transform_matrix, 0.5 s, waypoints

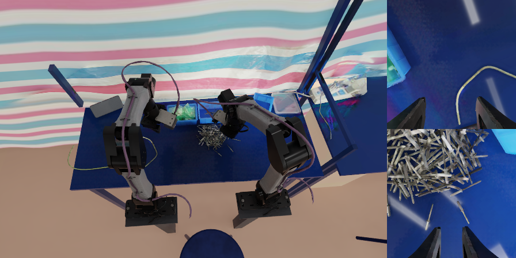R 283 -128 78, 8 -2 -100, 73 -68 7, 19. L 302 177 147, -8 -16 -98, -92 38 1, 44. Camera -172 44 973, 48 -1 -88, -6 -100 -2
right matrix: 0.682 0.727 0.080 0.283 0.730 -0.683 -0.016 -0.128 0.043 0.069 -0.997 0.078; gripper: 0.019
left matrix: -0.375 -0.924 -0.080 0.302 -0.910 0.383 -0.158 0.177 0.176 0.013 -0.984 0.147; gripper: 0.044

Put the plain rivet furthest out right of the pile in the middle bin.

right matrix: 0.329 0.943 0.050 0.289 0.944 -0.330 0.010 -0.153 0.026 0.044 -0.999 0.050
left matrix: -0.373 -0.925 -0.071 0.303 -0.911 0.379 -0.161 0.177 0.176 0.004 -0.984 0.146; gripper: 0.045
